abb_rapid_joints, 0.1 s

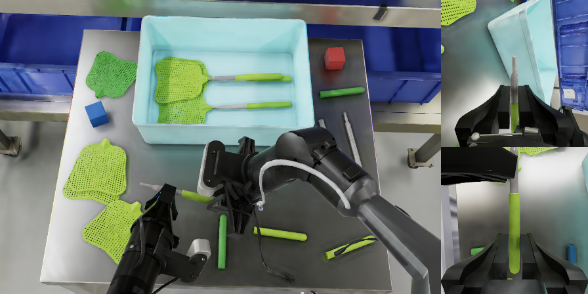R joints 36 96 -74 28 58 -59, 256 -2 103, -1 49 -87, 99 -11 -8, 12. L joints -74 80 -33 86 55 -22, 257 76 117, 88 -17 -44, 38 -28 88, 9. Camera 16 9 842, 41 -2 -91, 2 -100 3
T_ROB_R: MoveAbsJ [35.9,96.2,-74.1,28.0,57.7,-58.6], vmax, fine, tool0;
T_ROB_R: g_MoveTo 11.7;
T_ROB_L: MoveAbsJ [-74.5,79.7,-33.4,86.3,54.5,-21.9], vmax, fine, tool0;
T_ROB_L: g_MoveTo 8.6;

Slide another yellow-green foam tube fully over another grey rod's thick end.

T_ROB_R: MoveAbsJ [36.4,95.9,-74.6,28.9,57.0,-58.4], vmax, fine, tool0;
T_ROB_R: g_MoveTo 0.0;
T_ROB_L: MoveAbsJ [-76.6,79.8,-33.9,86.7,51.2,-21.7], vmax, fine, tool0;
T_ROB_L: g_MoveTo 0.0;
